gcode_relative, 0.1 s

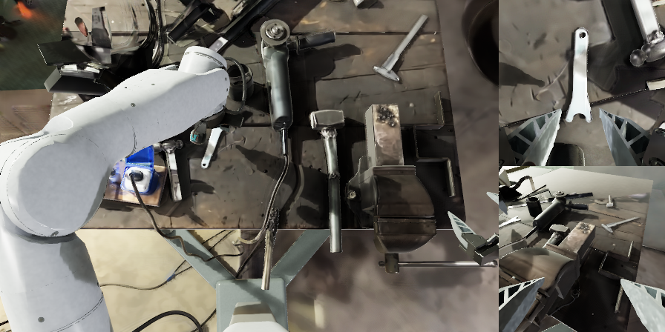R 255 -399 203, 75 30 -59, 38 -92 1, 82. L 491 74 62, 8 -3 -100, 31 95 0, 42. Camera 166 7 888, 26 -1 -97, -4 -100 0

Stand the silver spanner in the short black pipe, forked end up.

T2 G91 G1 X0.7 Y-0.2 Z-11.3 A0.0 B0.0 C-0.9 S42.6
